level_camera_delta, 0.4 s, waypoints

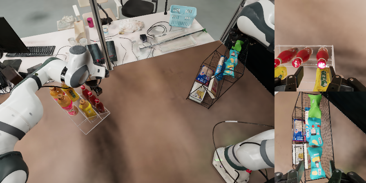R 538 520 607, 32 94 10, 83 -23 -52, 54. L -260 779 487, -3 100 2, 73 4 -68, 56. Camera 1047, 0 85 53, 100 0 0

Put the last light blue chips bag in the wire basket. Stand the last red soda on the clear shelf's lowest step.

R500500502500500500499 L506497498497500496499
